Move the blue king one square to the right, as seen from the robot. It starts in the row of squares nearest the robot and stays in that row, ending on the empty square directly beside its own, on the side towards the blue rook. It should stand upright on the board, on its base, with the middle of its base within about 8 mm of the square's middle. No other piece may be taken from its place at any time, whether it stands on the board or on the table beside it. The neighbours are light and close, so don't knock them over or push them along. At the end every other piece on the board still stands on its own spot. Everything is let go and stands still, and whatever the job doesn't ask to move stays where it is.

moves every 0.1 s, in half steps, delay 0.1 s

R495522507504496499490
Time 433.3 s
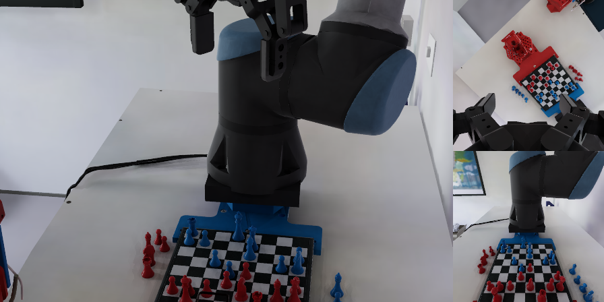C527 R503557403501600502433499575085

R490544514508490499490
R483584531516482499482
R479608542520476498491
R478632561526472495482
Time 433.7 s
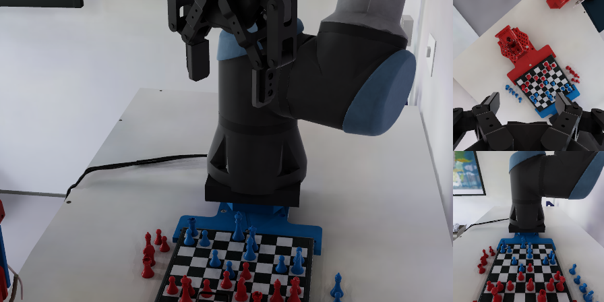C527 R501566406501600508428495569070

R482636570527470491491
R490636583528468489482
R497632588527468489491
R507626596526466487481
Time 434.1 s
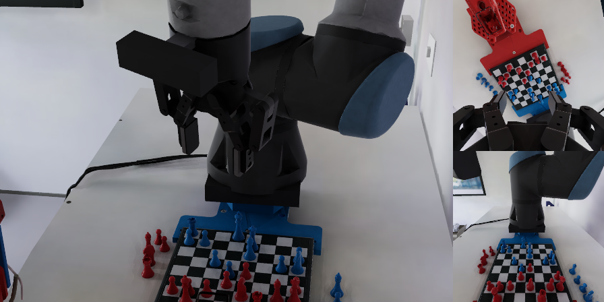C527 R499590419503597524416489553052

R512620600526468485490
R521610606527468481482
R528604611527468479491
R533586604523470480492
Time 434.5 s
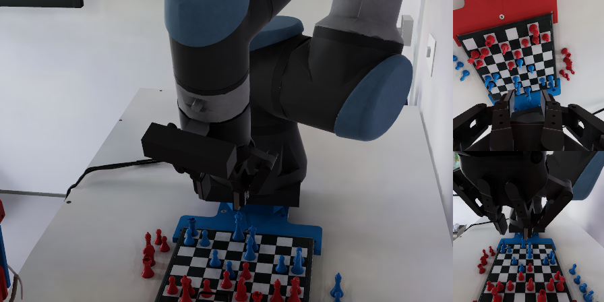C527 R501611436505591540406491533032

R531572594519474480500
R524548569514482485500
R521536551512488488500
R513516526505494495500
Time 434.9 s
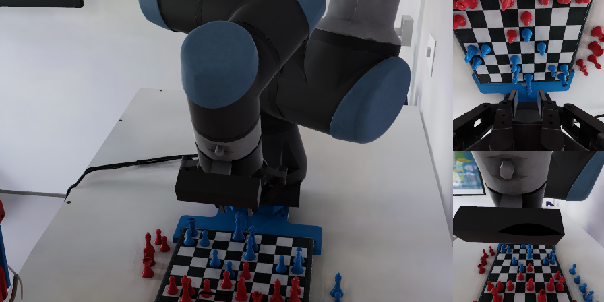C527 R505623451508586551402499518028

R506508513
R501502506
R503502506
R503502504
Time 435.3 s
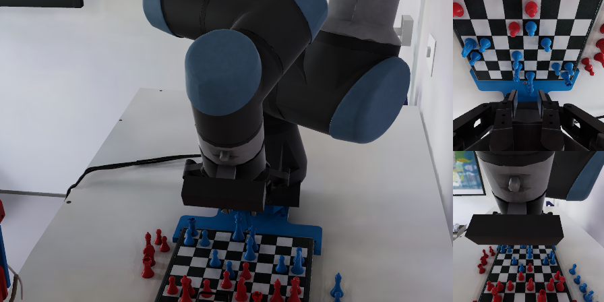C527 R506624453508585552401500516028

R503502504
hold
hold
hold
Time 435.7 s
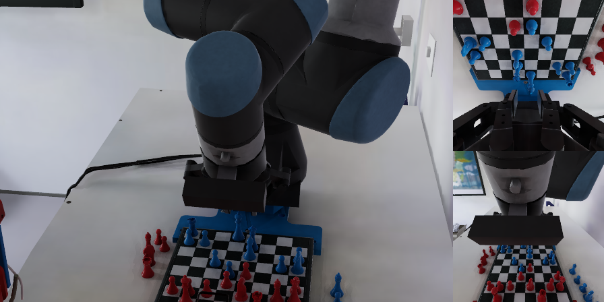C527 R507624454508585552401500516028

hold
R496514511
R494528521
R494536525
R500532522
R500522514
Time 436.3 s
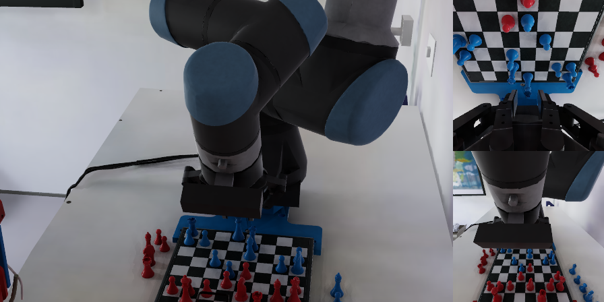C527 R506629457508585552401500516028

R502514510
R501506504
R501504504
R500502502502500500472
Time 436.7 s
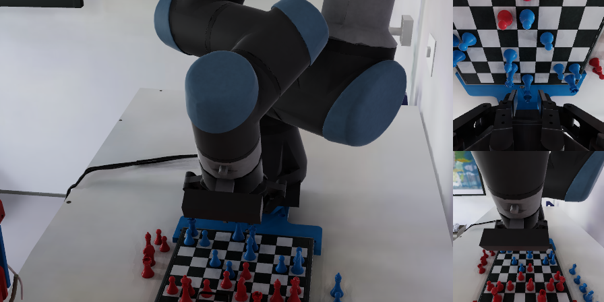C527 R506631458508585552401500516028

R500502500502500500472
R500500500500500500473
R500500500500500500489
R500500500500500500490
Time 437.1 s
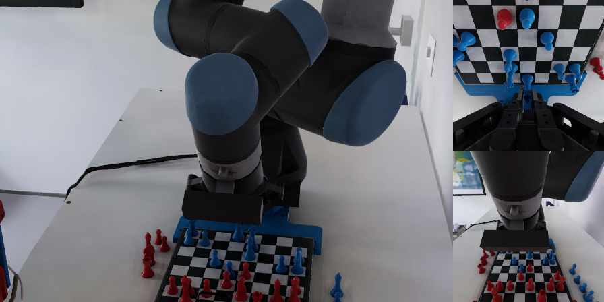C527 R506631459508585552401500516010

R500500500500500500490
R500500498500500500490
hold
hold
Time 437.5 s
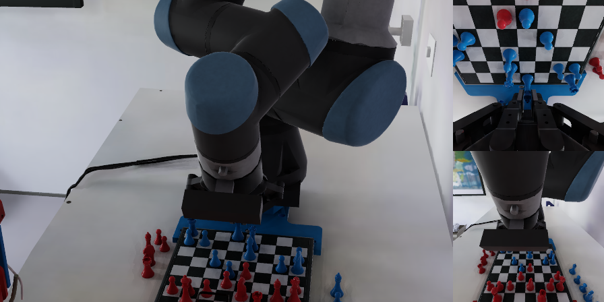C527 R506631459508585553401500516010

hold
hold
R500492500
R500484500
R500486500
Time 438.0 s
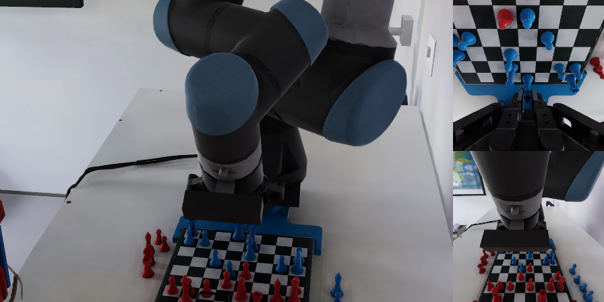C527 R506631459509584553401500516010

R498494500
R498498500
R500498500
hold
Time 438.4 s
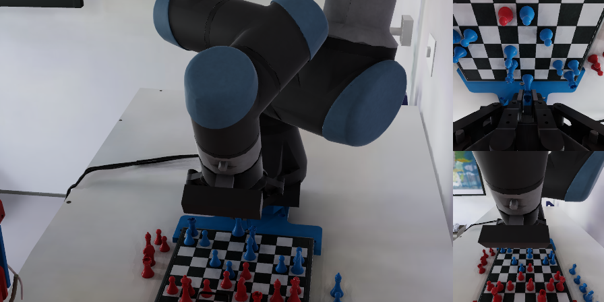C527 R506629459509585553401500516010

hold
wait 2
R490500500
R482500501
R472502505
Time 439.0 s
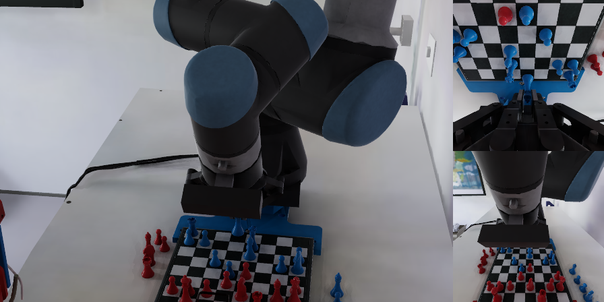C527 R505629459508585553401500516010

R472504505
R478508504
R489510504
R496508503
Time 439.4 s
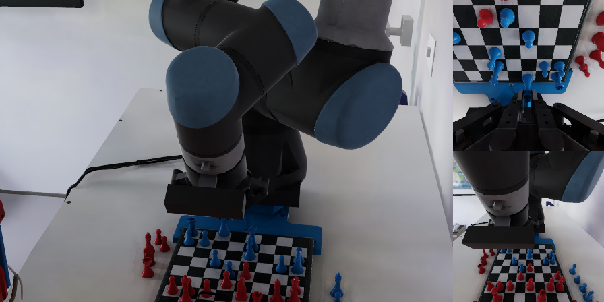C527 R501630459508585552401500516010

R498506502
R500504502
hold
hold
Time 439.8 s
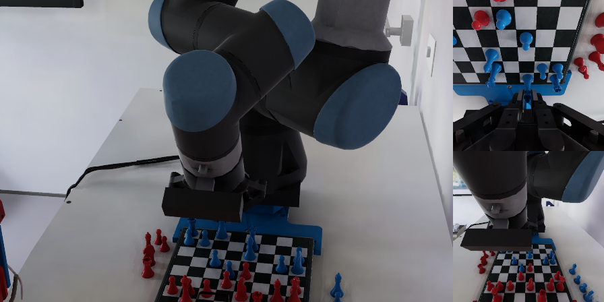C527 R500631459508585552401500516010

hold
R502500502500500500515
R502500502500500500515
R500500500500500500515
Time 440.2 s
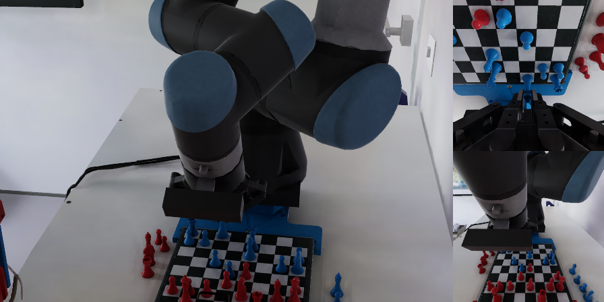C527 R500631459508585553401500516014

R500500500500500500506
R500496498
R499494496
R496464476
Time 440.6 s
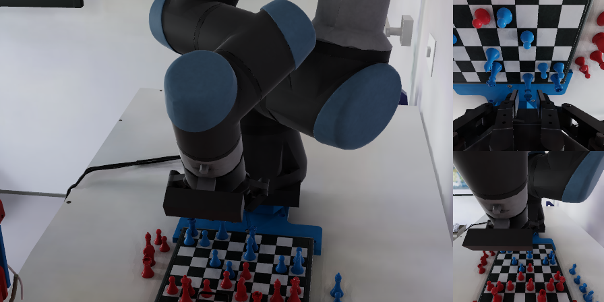C527 R501631460508585553401500516025

R493436459
R490412445
R490412445
R493442463
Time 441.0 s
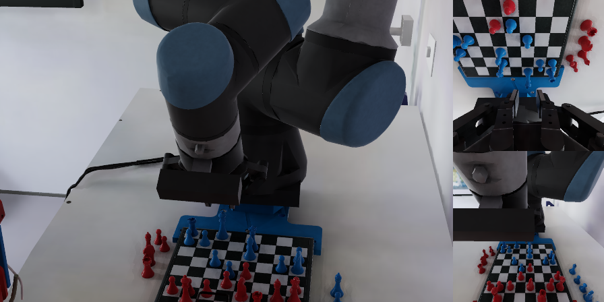C527 R499620453509584553401500516025

R497474482
hold
hold
hold
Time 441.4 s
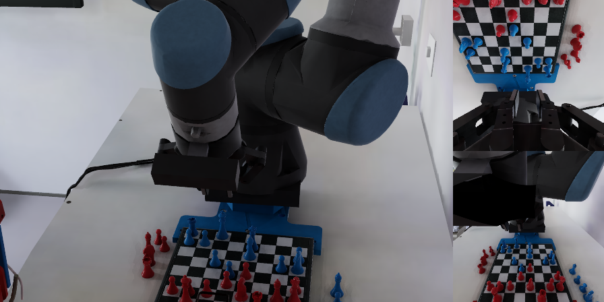C527 R499615450508585553401500516025

hold
hold
hold
hold
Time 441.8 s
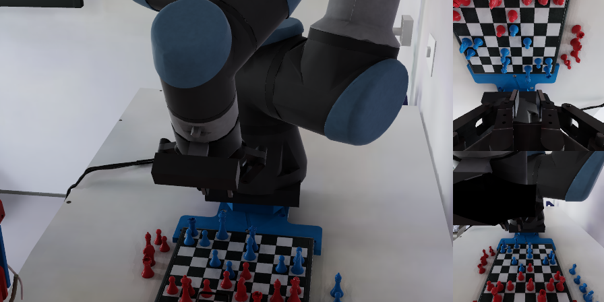C527 R499615450508585553401500516025

hold
hold
hold
hold
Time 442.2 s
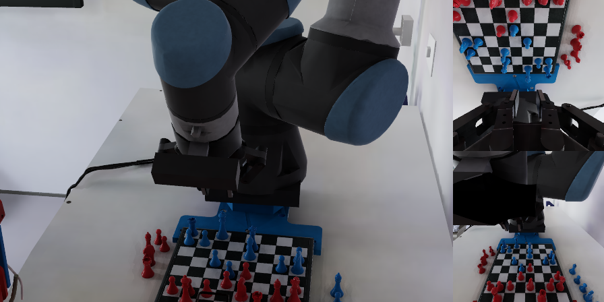C527 R499615449508585553401500516025

hold
hold
hold
hold
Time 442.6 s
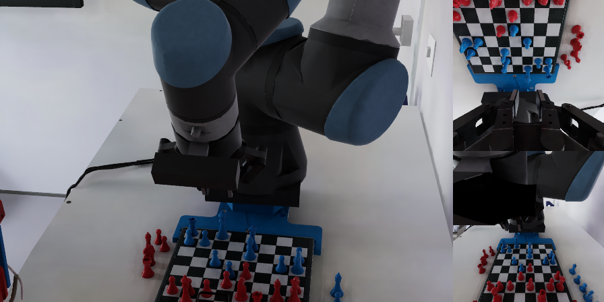C527 R499615449508585553401500516025

done
